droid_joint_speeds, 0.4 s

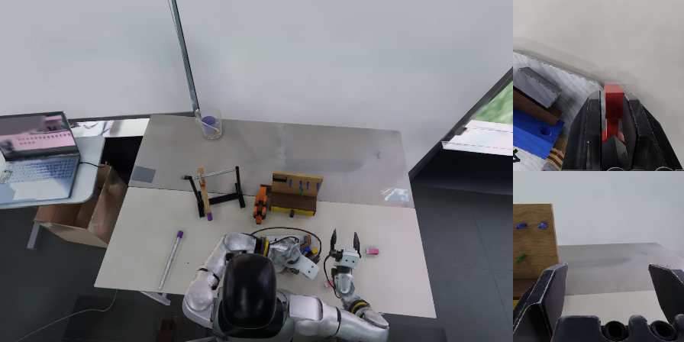R joints 18 -74 34 -5 49 -60 -34, 262 -300 148, 99 -12 9, -12 -99 0, 60. L joints -88 -8 -84 17 -31 52 -46, 159 -151 34, -16 -26 -95, -83 56 -1, 12. Camera -90 -17 1136, 51 2 -86, 4 -100 0

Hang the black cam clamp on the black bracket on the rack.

[0.00, 0.00, 0.00, 0.00, 0.00, 0.00, 0.00, 0.26, 0.21, -0.13, 0.38, 0.06, -0.15, 0.64, 0.51, 1.00]
